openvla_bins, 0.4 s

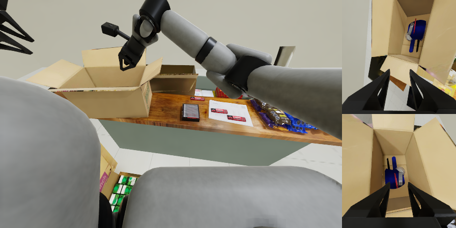R -199 -209 459, -68 39 62, 8 -80 59, 43. L -457 -220 339, 26 16 95, 19 96 -22, 46. Base. Camera 431, -1 -69 -72

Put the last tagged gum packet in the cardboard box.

170 105 85 134 137 124 109 128 128 128 128 128 128 133 128 128 128
